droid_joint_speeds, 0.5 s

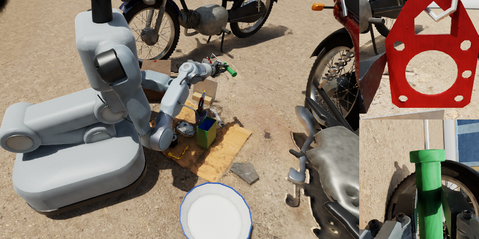R joints -47 78 -8 108 -77 -27 -37, 597 32 460, 93 28 -26, 27 -1 96, 22. L joints 55 -76 10 -89 -15 -3 -71, 568 214 373, 85 52 -1, 52 -85 -1, 82. Camera -20 -871 1109, 24 66 -71, 94 -35 0

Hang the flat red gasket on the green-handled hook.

[0.00, 0.00, 0.00, 0.00, 0.00, 0.00, 0.00, 0.99, 0.00, -0.02, 0.00, 0.01, 0.01, 0.00, -0.02, 0.00]
